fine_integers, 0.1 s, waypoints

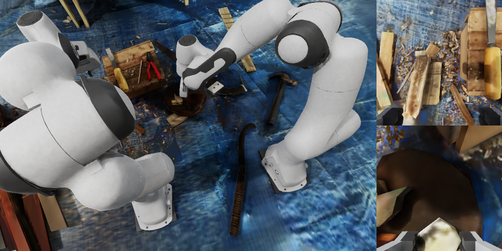R 452 39 96, -4 5 -100, 93 -35 -5, 40. L 460 468 297, 6 1 -100, 18 -98 0, 75. Camera -132 171 970, 39 -9 -92, -25 -97 0
45188,3900,9644,-25357,-17519,29,4026,46050,46809,29686,-31243,-2808,-949,7507

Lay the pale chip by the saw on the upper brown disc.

45728,4524,6857,-25565,-17455,323,3551,46064,46839,29702,-31282,-2583,-969,7800
